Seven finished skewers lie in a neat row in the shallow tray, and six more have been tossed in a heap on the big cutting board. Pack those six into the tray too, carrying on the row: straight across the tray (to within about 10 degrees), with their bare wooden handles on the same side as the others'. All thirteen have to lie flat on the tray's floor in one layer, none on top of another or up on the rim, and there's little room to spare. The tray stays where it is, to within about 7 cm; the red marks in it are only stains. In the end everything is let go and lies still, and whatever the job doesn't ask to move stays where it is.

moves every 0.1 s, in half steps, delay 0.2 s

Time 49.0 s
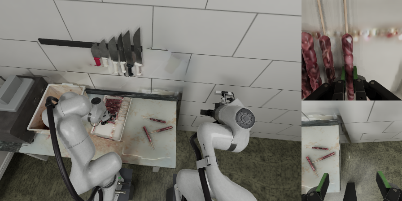C558 R585700356505586551599500490091e556661207 L406832401501600499484499401016e401672343

L502512509
L501510506
L501512504502498502514
L501512506502498502510
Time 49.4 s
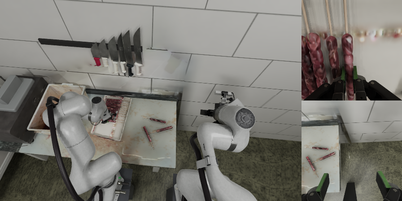C558 R585700356505586551599500490091e556661207 L407833403501600499484500401016e401673343

L501512504502498502510
L499510506
L497488504
L497464504
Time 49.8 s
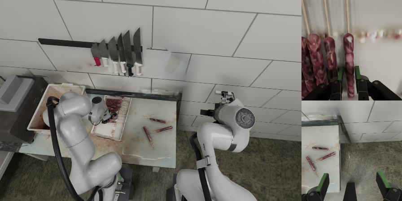C558 R585700356505586551599500490091e556661207 L407833403501600499484499401025e401673343

L497432504
L496402499
L495390493
L493390482
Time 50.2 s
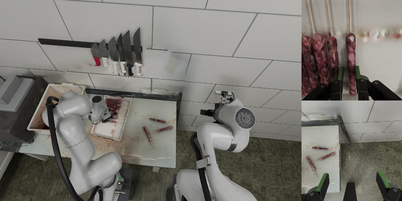C558 R585700356505586551599500490091e556661207 L407827406501600501485501401025e401669340

L495420474
L498450471
L500476471
L503490474
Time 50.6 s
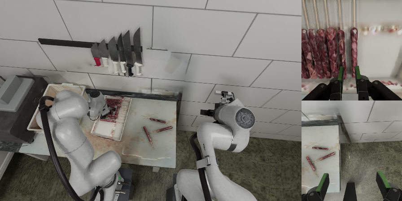C558 R585700356505586551599500490091e556661207 L406816407499600501485501401025e402663336

L502494482
L500494492
L498494500
L497494504
